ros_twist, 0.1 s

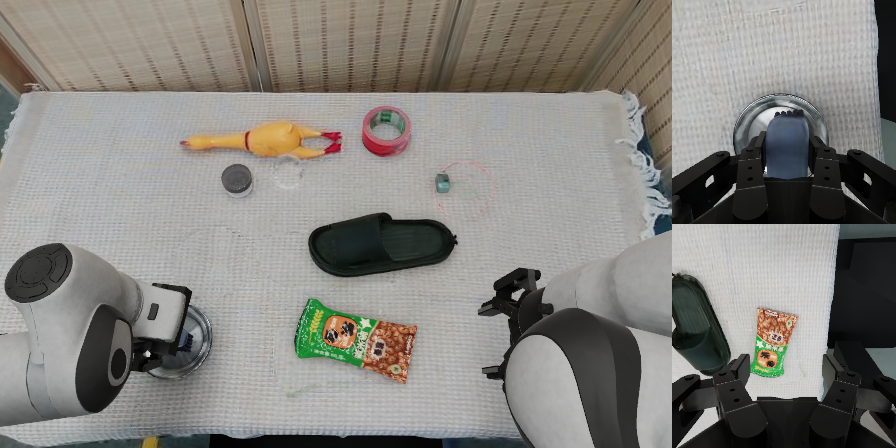R 350 -217 297, 3 26 -97, -100 -1 -3, 64. L 366 252 112, 1 -9 -100, -100 7 -1, 32. Camera 224 -29 893, 42 2 -91, 6 -100 0

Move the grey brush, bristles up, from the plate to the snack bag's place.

right_twist: {linear: {x: 0.054, y: 0.092, z: -0.030}, angular: {x: 0.70, y: -0.02, z: 0.06}}
right_gripper: {position: 0.064}
left_twist: {linear: {x: 0.044, y: -0.108, z: 0.076}, angular: {x: -0.73, y: -0.05, z: 0.02}}
left_gripper: {position: 0.000}
